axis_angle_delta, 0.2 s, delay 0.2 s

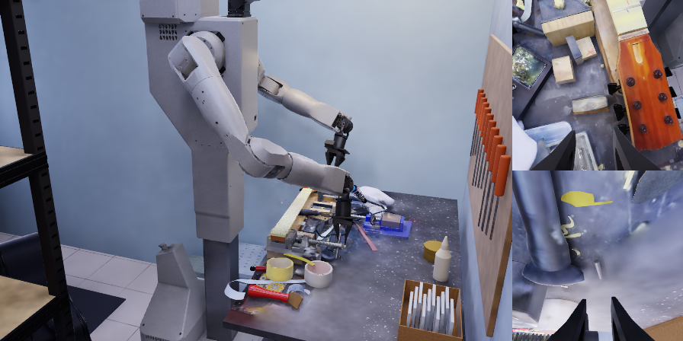R 537 -129 59, 8 -45 -89, 98 19 -1, 20. L 398 362 161, -14 -52 -85, -97 25 0, 30. Base. Camera 768 -1727 912, -31 89 -34, 94 33 0

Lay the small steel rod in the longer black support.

right position: 0.6 -0.6 -0.8; rotation: -0.88 -0.40 -0.26 3.3; gripper: 1.9
left position: 0.0 0.0 0.0; rotation: -0.69 0.14 0.71 0.2
base: 0.0 0.0 0.0
